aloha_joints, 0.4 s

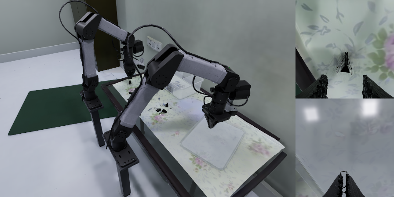R joints -22 121 99 -68 0 -16, 376 -351 74, 0 1 -100, -12 -99 -1, 6. L joints 10 96 62 -56 0 27, 279 249 60, 0 0 -100, -31 -95 0, 38. Camera -153 -679 631, 42 69 -59, 85 -52 0
[0.177, 1.673, 1.086, -0.980, -0.002, 0.477, 0.41, -0.386, 2.117, 1.732, -1.188, -0.004, -0.280, 0.07]

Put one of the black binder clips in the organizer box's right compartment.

[0.177, 1.673, 1.086, -0.980, -0.002, 0.477, 0.40, -0.477, 2.308, 1.901, -1.163, 0.004, -0.192, 0.00]
